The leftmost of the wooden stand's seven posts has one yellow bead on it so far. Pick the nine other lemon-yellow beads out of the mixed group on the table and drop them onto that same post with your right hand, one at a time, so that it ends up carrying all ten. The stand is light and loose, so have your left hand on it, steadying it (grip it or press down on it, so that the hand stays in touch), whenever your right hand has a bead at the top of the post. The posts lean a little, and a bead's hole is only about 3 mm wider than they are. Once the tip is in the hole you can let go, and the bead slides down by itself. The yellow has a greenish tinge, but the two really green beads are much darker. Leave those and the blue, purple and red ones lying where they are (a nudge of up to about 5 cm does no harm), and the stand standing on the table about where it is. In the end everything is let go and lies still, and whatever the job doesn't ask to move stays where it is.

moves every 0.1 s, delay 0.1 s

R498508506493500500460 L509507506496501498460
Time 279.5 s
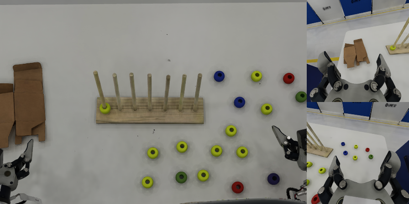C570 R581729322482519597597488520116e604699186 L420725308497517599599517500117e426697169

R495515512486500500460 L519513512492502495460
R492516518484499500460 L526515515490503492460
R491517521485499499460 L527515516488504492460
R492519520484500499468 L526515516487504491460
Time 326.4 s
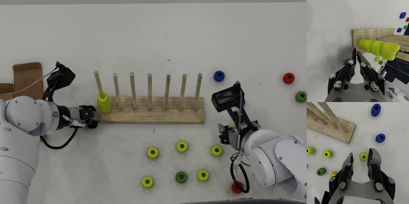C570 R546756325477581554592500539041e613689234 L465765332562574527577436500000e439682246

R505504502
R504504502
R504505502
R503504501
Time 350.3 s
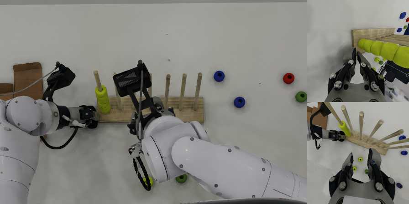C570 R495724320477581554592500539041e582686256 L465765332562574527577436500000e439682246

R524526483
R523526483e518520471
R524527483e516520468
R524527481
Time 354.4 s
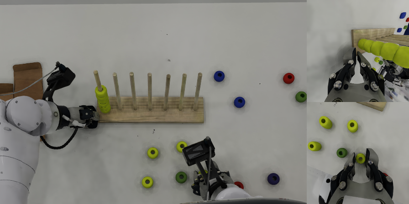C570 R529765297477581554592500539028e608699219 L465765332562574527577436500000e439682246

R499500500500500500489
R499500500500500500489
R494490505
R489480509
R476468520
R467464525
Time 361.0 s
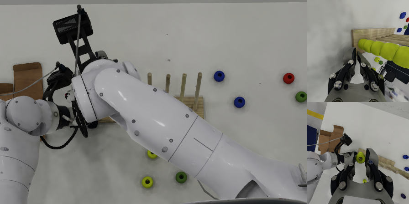C570 R466711342477581554592500539028e546666264 L465765332562574527577436500000e439682246

R500500500500500500506
hold
hold
hold
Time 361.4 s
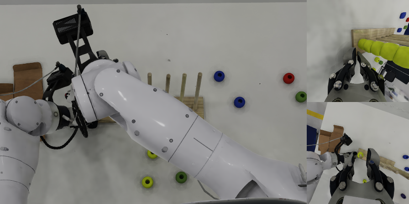C570 R466711342477581554592500539034e546665264 L465765332562574527577436500000e439682246

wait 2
R500497500
R500494500
R505490492
R510488484
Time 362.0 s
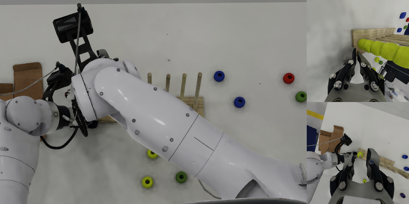C570 R467710342477581554592500538034e548666264 L465765332562574527577436500000e439682246

R516496479500499500508
R519503476500499500508
R521511475500499500506
R521514476
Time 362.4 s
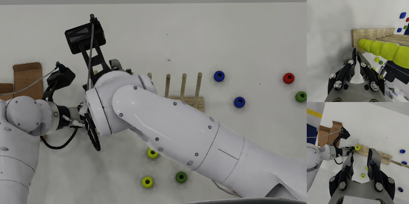C570 R474708334477581554592501538040e558671265 L465765332562574527577436500000e439682246

R521519479
R521521481
R521523483
R520524484
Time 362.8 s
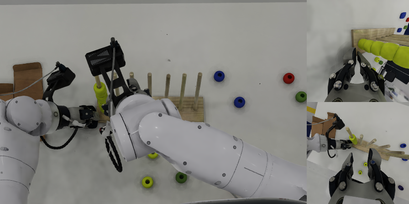C570 R483715326477581554592501539041e570678263 L465765332562574527577436500000e439682246

R520525486e517522482
R520526487e515523479
R520528488
R520527490
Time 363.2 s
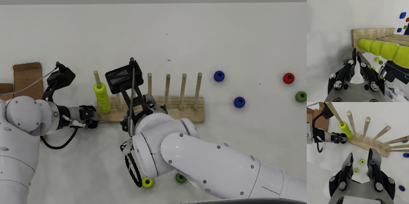C570 R492726321477581554592500539041e579686256 L465765332562574527577436500000e439682246

R520527491
R519527490
R519527491e510518476
R520528492e509518474
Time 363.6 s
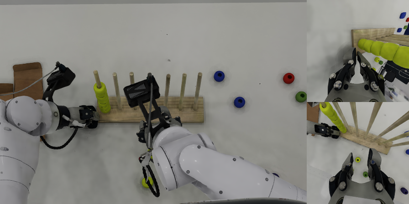C570 R499735319477580555592500539041e585691250 L465765332562574527577436500000e439682246

R520528492
R521528493
R519526493
R518523493
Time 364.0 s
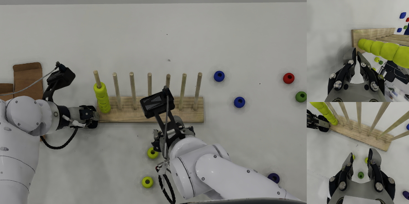C570 R507746317476580555592500539041e590696242 L465765332562574527577436500000e439682246

R514517495
R511514496
R509512497
R508511497
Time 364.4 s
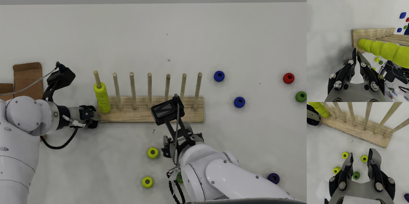C570 R512753316476581554592500539041e593697238 L465765332562574527577436500000e439682246

R505507498
R504506498
R504506498
R505507498
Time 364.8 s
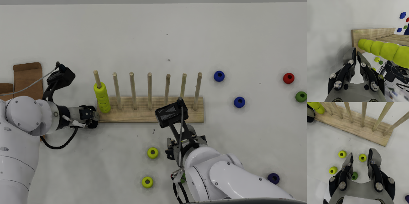C570 R514755315477581554592500539041e594698237 L465765332562574527577436500000e439682246

R504505499
R504505499
R503506499e498504494
R502505498e497504494
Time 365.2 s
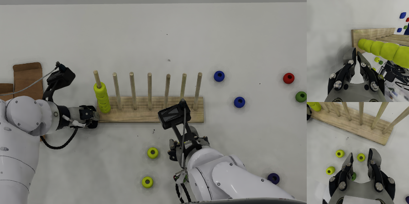C570 R516757315477581554592500539041e595698236 L465765332562574527577436500000e439682246

R500503498
hold
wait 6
R499506500
R499512500
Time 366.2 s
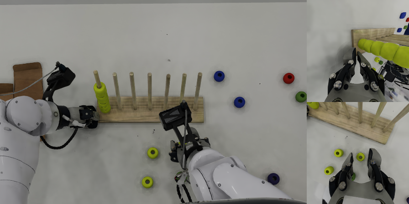C570 R516759315477581554592501539041e594699234 L465765332562574527577436500000e439682246

R500515499
R500514499
R499509499500500500492
R499505499500500500492
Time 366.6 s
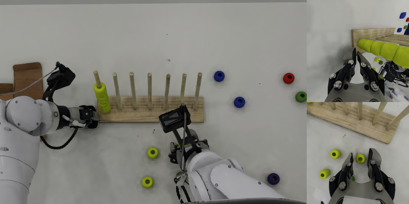C570 R516764315477581554592500539040e593700233 L465765332562574527577436500000e439682246

R499502499500500500477
R500501499499500500481
R499501499500500500488
R499501499500500500489
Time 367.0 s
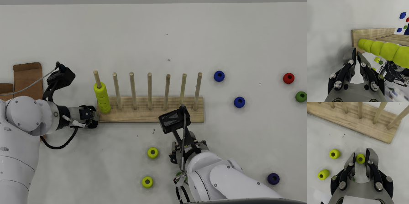C570 R516764315477581554592500539027e593700233 L465765332562574527577436500000e439682246

R500501499500500500489
R500501499500500500489
R496489500
R492477500
R478463506
R467457509
R455454511
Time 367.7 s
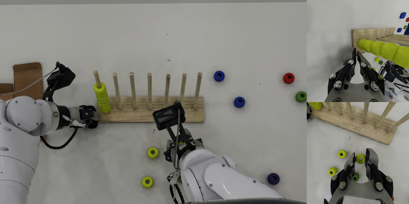C570 R511756315478582553593500538027e590699237 L465765332562574527577436500000e439682246

R453456513
R453458514
R454458515e457488521
R455458516e454486519
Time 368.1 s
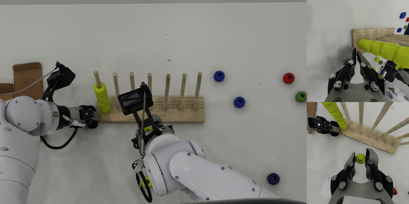C570 R493740318478581554592500539027e576694246 L465765332562574527577436500000e439682246

R455459517
R458458521
R460456523
R471456529
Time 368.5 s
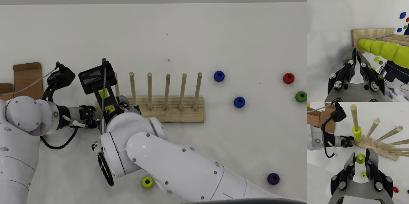C570 R475724324477581554592500539027e559686253 L465765332562574527577436500000e439682246

R480457534
R493467532
R499476526
R502488515
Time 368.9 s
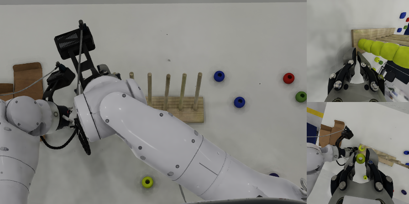C570 R468710335477581554592500539027e549675259 L465765332562574527577436500000e439682246

R501494506
R499498501
R499498501
R499498501
R499498501
hold
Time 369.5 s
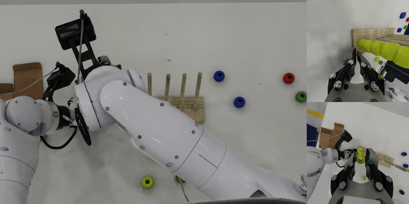C570 R469708338477581554592500539027e548672260 L465765332562574527577436500000e439682246

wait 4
R498499505
R497499510
R498499508
R498501506
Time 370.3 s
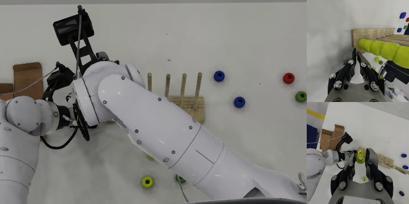C570 R467708340477581555592500539027e546670261 L465765332562574527577436500000e439682246

R497501507
R498500505e499489505
R500502502e502492505
R503504503
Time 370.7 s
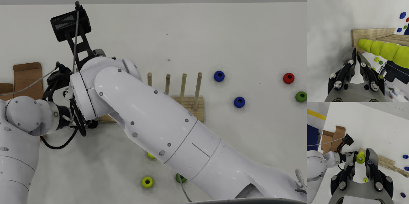C570 R466708341476581554592501539027e544668261 L465765332562574527577436500000e439682246

R503505502
R502504501
R501503500
R501503500
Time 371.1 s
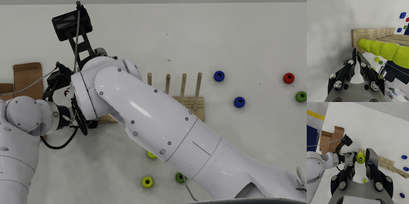C570 R466709342477580555592500539027e545667262 L465765332562574527577436500000e439682246

R501504499
R501504499
R501504499e503496504
R501504500e503495504
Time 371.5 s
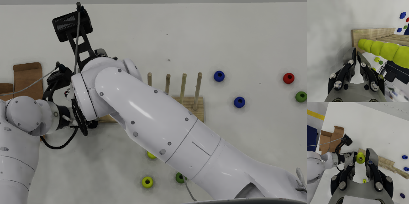C570 R466710342476581554592501539027e545667262 L465765332562574527577436500000e439682246

R503504502
R502505501
R501504500
R500503499
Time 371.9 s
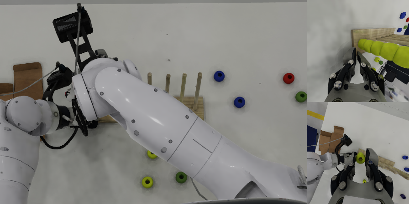C570 R466711343477580555592500539027e546666263 L465765332562574527577436500000e439682246

R500502499
R500502499
R500502499
hold
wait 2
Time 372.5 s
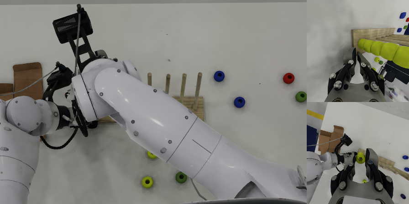C570 R466711342477581554592500539027e545666263 L465765332562574527577436500000e439682246

hold
R500500500500500500514
R500500500500500500506
hold
hold
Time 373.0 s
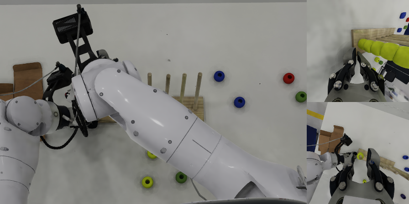C570 R466711342477581554592500539035e545666263 L465765332562574527577436500000e439682246

hold
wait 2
R500497500
R500494500
R504489491
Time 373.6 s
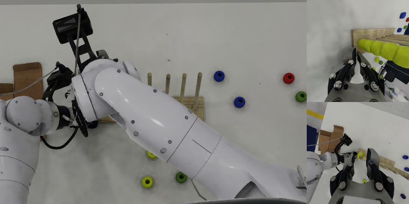C570 R466711342477581554592500539034e546667263 L465765332562574527577436500000e439682246

R509486483
R514495477500500500508
R517504473500500500508
R518515474500499499506
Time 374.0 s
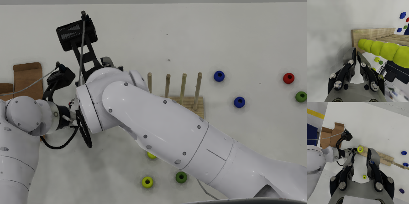C570 R470708335477581554592501538038e553671264 L465765332562574527577436500000e439682246

R518521477
R518527481
R518529484
R517530486
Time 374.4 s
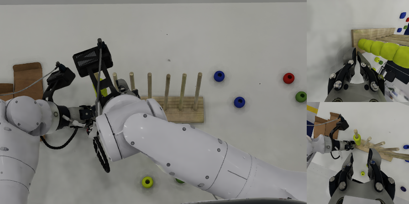C570 R477716326477581554592500539041e563679261 L465765332562574527577436500000e439682246

R517531488
R517532488e513524479
R517532488e511525477
R516532487
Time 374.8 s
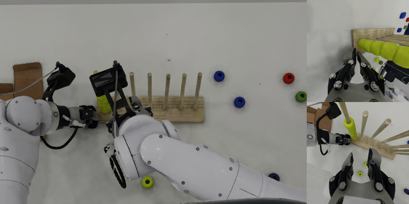C570 R483728321477581554592500540041e570687255 L465765332562574527577436500000e439682246

R516532489
R517531489
R517532488
R516531488e508517475
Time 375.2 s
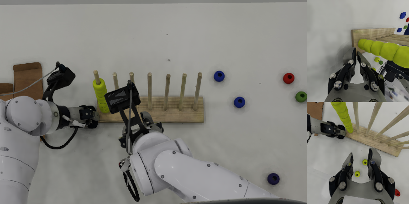C570 R489741317477581554592500539041e574694247 L465765332562574527577436500000e439682246

R514527488e505516475
R510519491
R508514494
R508513496
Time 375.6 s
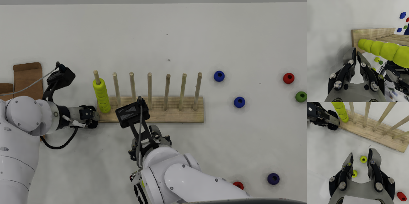C570 R494751313477581554592500539041e577699240 L465765332562574527577436500000e439682246

R508513496
R506509497
R506507498
R505506499
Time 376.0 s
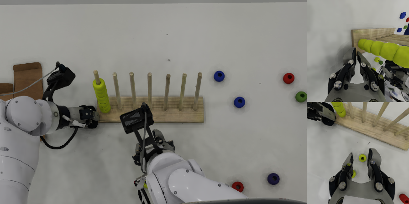C570 R496755311477581554592500539041e579700237 L465765332562574527577436500000e439682246

R505507498e500505491
R505505499e499505491
R503506498
R503506499
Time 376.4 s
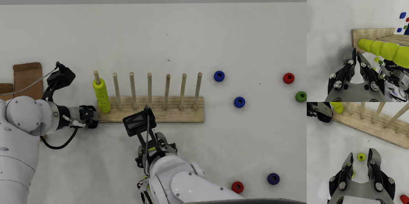C570 R497757311477581554592500539041e579701235 L465765332562574527577436500000e439682246

R502504499
R502502500
R502500501
R502500501
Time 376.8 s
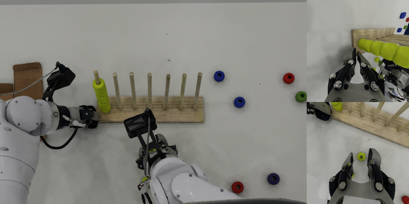C570 R498758310477581554592500539041e579702234 L465765332562574527577436500000e439682246

R502500501
R502500502
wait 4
R500506501
R500512501
R499515498
R498514497
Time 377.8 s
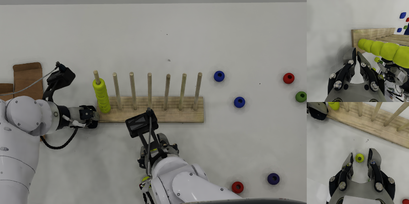C570 R498761311477581554592499539041e578702234 L465765332562574527577436500000e439682246

R498509498500500501493
R498505498500500501493
R498502498499500500477
R498501498499500500480
